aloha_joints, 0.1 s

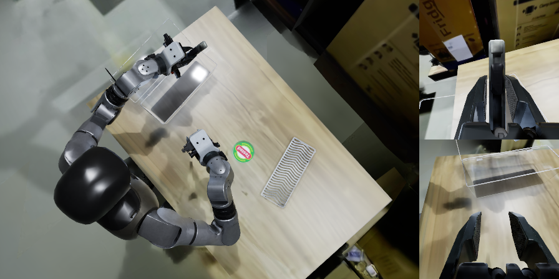R joints -31 -50 4 -40 45 67 39, 247 -51 129, 30 77 -56, 93 -37 0, 34. L joints -59 28 -8 -1 -17 66 -14, 449 93 173, 86 -33 -40, -43 -88 -19, 21. Camera 148 -177 1027, 13 9 -99, 57 -82 0
[-1.031, 0.496, -0.135, -0.022, -0.293, 1.153, -0.246, 0.25, -0.547, -0.867, 0.062, -0.693, 0.792, 1.170, 0.672, 0.42]

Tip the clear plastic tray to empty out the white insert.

[-1.019, 0.474, -0.136, -0.010, -0.289, 1.130, -0.234, 0.00, -0.536, -0.889, 0.021, -0.680, 0.801, 1.164, 0.688, 0.43]
